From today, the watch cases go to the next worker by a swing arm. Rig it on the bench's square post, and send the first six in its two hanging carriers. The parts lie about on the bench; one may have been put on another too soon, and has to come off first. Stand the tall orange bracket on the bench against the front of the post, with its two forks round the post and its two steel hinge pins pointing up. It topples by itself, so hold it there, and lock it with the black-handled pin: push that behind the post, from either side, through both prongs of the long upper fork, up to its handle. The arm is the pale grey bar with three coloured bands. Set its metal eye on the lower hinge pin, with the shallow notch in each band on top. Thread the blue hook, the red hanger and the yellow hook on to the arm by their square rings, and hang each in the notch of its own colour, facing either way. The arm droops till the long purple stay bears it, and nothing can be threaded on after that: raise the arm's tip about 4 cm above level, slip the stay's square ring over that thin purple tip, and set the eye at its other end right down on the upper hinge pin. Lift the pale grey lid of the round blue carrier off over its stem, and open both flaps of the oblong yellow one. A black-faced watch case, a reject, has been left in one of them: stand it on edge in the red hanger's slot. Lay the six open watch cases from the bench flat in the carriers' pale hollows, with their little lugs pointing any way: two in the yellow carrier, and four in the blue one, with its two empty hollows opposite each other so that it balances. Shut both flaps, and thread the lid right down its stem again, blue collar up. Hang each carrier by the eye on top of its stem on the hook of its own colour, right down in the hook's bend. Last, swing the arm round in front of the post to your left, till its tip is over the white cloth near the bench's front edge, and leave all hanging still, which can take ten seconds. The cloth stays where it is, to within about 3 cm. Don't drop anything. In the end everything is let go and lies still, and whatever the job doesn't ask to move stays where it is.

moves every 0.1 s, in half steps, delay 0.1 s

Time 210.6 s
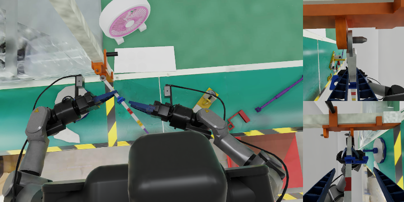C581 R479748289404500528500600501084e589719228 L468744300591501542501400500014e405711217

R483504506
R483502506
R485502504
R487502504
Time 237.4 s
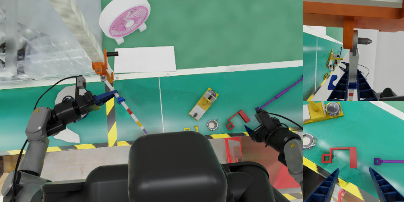C581 R608778275477586545581492558056e612684188 L468744300591501542497400509014e404711217

R488524513500500502494
R488526513
R490524513
R490524513
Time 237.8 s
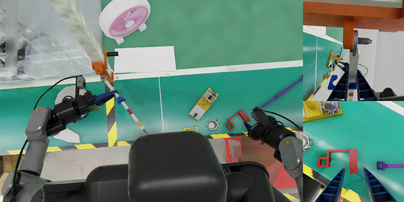C581 R606783277476586544581492558041e612688191 L468744300591501542497400509014e404711217

R490526515
R490524513
R493512509500500500460
R496504503500500500460
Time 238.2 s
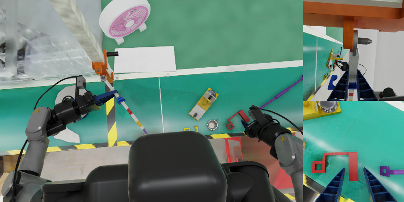C581 R605788280476586544581492558033e611691194 L468744300591501542497400509014e404711217

R496500501500500500475
R496500501500500500482
R496500501500500500482
R496500501500500502482
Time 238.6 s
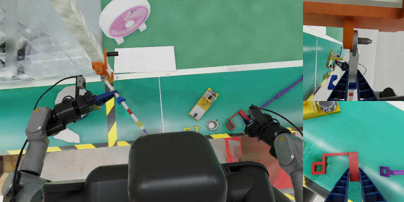C581 R605788280477587544581492558018e611691194 L468744300591501542497400509014e404711217

R494466501
R496432499
R500414500
R500416498
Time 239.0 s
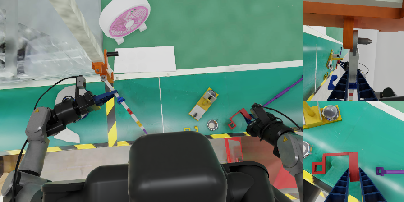C581 R604779280476586544582493557018e613687192 L468744300591501542497400509014e404711217

R500450498
R500484498
R498500498
hold
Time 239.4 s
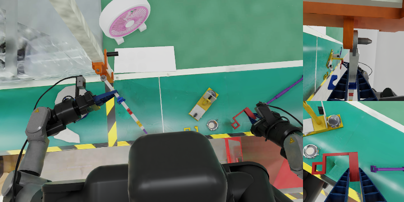C581 R605771280476587544581493558018e615681190 L468744300591501542497400509014e405711216

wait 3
L505500507500488500490
L510500513500478500490
L509500511500478500490
L507500511500478500490
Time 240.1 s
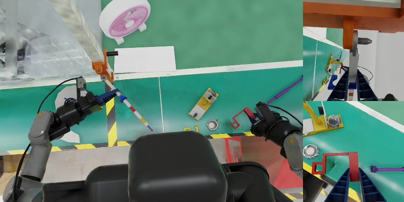C581 R605771280476587544581493558018e615681190 L469744302586501551496400508014e406712212

L507502511500478500490
L507500509500480500490
L505500509500484500490
L503500508500484500490
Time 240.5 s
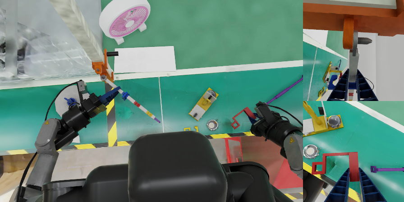C581 R605771280476587544581493558018e615681190 L471744304578501563495400508014e409713204

L503502508500486500490
L503502506500488500490
L503502508500488500490
L501502506500488500490
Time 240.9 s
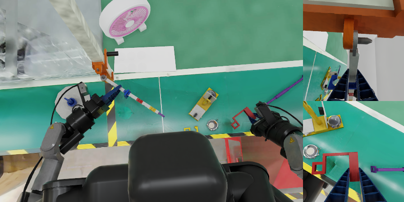C581 R605771280476587544581493558018e615681190 L472744306572501570494400507014e412715200

L501502506500488500490
L499502504500492500490
L499502504500492500490
L499502508500490502490
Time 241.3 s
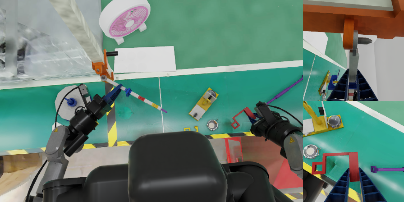C581 R605771280476587544581493558018e615681190 L472744307567500574494400506014e415716197

L501502508500488502490
L501500506500488500490
L501500506500488500490
L501500508500490500490
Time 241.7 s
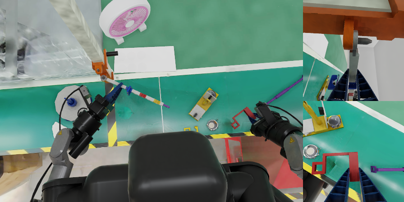C581 R605771280476587544581493558018e615681190 L473744309561501580494400506014e419717195

L501500506500490500490
L499500504500494500490
hold
hold
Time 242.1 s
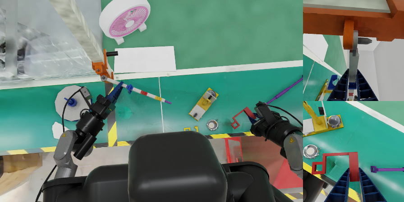C581 R605771280476587544581493558018e615681190 L473744310557501582493400506014e421718193

hold
R492504497500502502490e497502496
R475512489498506512490e491512493
R450524480497514526490e481524488
R429534475493522539490e474536485
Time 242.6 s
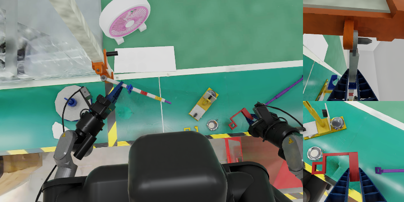C581 R600772279472585544583499556018e613683189 L473744310556501583493400506014e421718193

R405536474491526551490e466544486
R384530477490530559490e458552485
R367522483489532567490e449556486
R356510494491534571490e441560488
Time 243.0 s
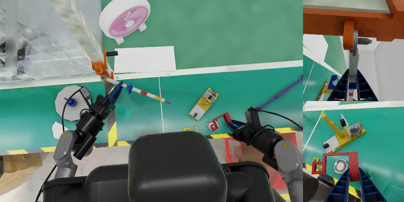C581 R579777274449572547585536538018e606692186 L473744310556501583493400506014e421718193

R354498506491536573490e435560490
R355484516492536576490e432558495
R364472525492534576490e430556499
R375466529491532573490e429550503
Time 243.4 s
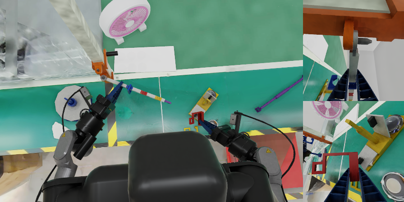C581 R549775276431542559560579515018e593703185 L473744310556501583493400506014e421718193

R389462532491530567490e431544507
R405462532492526562490e434538508
R422466530493522554490e442530509
R440472525495518542490e453522508
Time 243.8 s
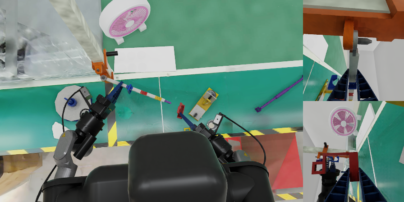C581 R528766283432512572518598501018e580712186 L473744310556501583493400506014e421718193

R456480517494514530490e463516505
R474490511496508518490e477508503
R489500505499502508490e490504503
hold
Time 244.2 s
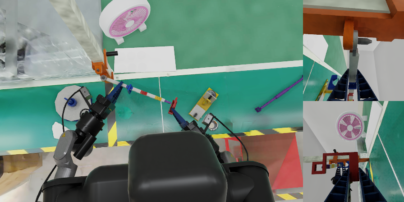C581 R521763286437501577499600498018e574715187 L473744310556501583493400506014e421718193

hold
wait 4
R498500500
R496500501
R494500501
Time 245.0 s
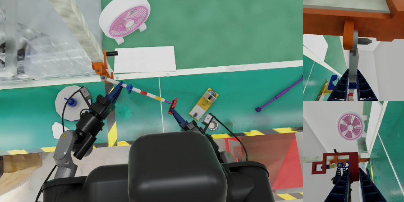C581 R521763286437501577498600498018e574715187 L473744310556501583493400506014e421718193

R492500503
R490500503498500498490e516498504
R492498501e520496505
R490498497
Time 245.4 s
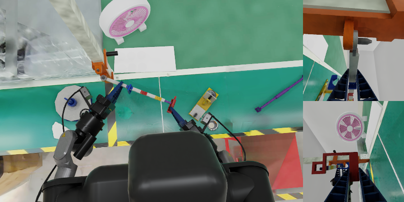C581 R520763287438502578499600497018e574715188 L473744310556501583493400506014e421718193

R492500501
R492500503
R492500501
R490500501
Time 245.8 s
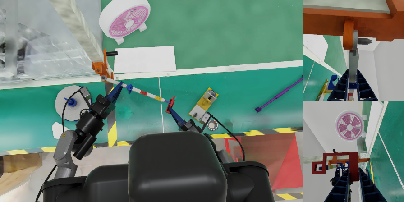C581 R518763287437502578499600497018e575715188 L473744310556501583493400506014e421718193

R494500501e513500508
R492498501e515500508
R490500499
R490500501
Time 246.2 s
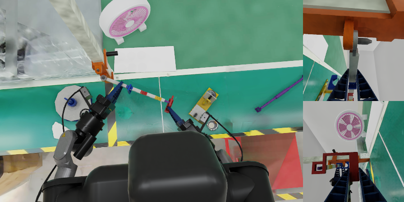C581 R517763288437502578499600497018e576715189 L473744310556501583493400506014e421718193

R494500503
R492500503
R492500501
R490500501
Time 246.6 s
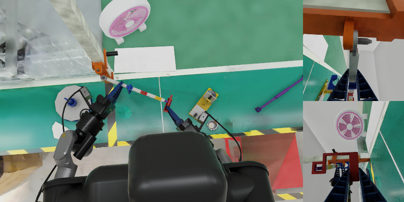C581 R516763288437502578499600497018e576716189 L473744310556501583493400506014e421718193

R490500503
R490500503e509502509
R492500501e511502509
R490502499
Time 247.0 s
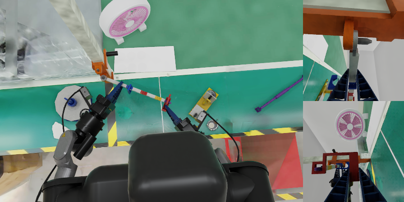C581 R514762289437501578499600497018e576716190 L473744310556501583493400506014e421718193

R492502501
R492500501
R492500501
R492500501
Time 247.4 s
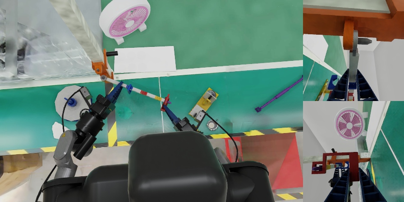C581 R513763289437502578499600497018e576716191 L473744310556501583493400506014e421718193

R492500503
R490500503
R490500501e507502509
R490500501e509502509
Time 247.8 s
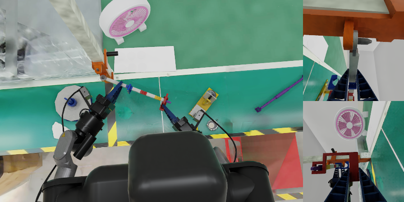C581 R512763290437502578499600497018e576717191 L472744310556501583493400506014e421718193

R492502499
R492502501
R492502501
R492502501
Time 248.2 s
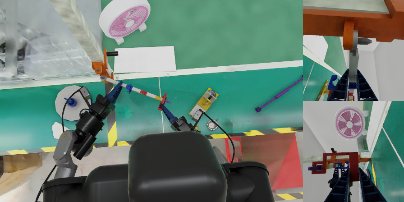C581 R510763290437502578499600497018e577717192 L473744310556501583493400506014e421718193

R492502501
R492502501
R492502501
R490502501
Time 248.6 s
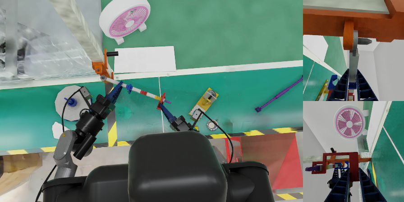C581 R509763291437502578499600497018e576717193 L473744310556501583493400506014e421718193

R490500501
R490500501e509502509
R494500501e511502509
R492500501
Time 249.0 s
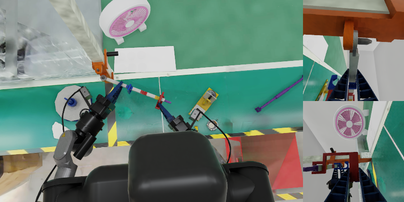C581 R508763291437502578499600497018e576718193 L473744310556501583493400506014e421718193

R492502501
R492502501
R492502501
R492502501
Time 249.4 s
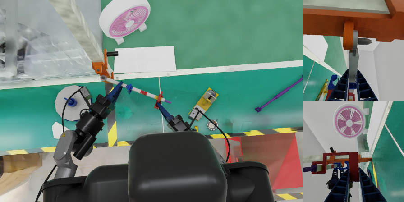C581 R507763292437502578499600497018e576718194 L473744310556501583493400506014e421718193

R492500501
R490500501
R490500501
R492500501
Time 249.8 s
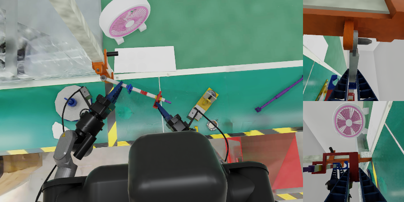C581 R505763292437502578499600497018e575718195 L473744310556501583493400506014e421718193

R494502501e507502509
R492502501e509502511
R490502501
R492502501
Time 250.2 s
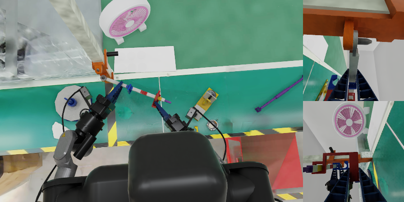C581 R504763293437501578499600497018e576719196 L473744310556501583493400506014e421718193

R494502501
R492500501
R490500501
R490500501
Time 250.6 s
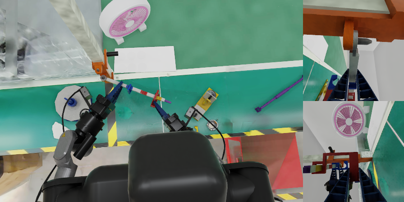C581 R503763293437502578499600497018e575719196 L473744310556501583493400506014e421718193

R490500501
R492502501
R494502501
R494500501
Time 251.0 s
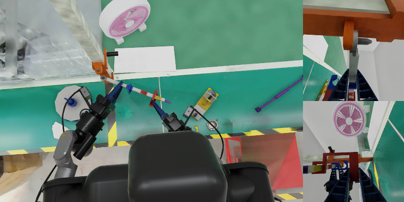C581 R501763294437502578499600497018e575720197 L473744310556501583493400506014e421718193

R492500501
R490500501e505502511
R490500501e507502511
R490502501
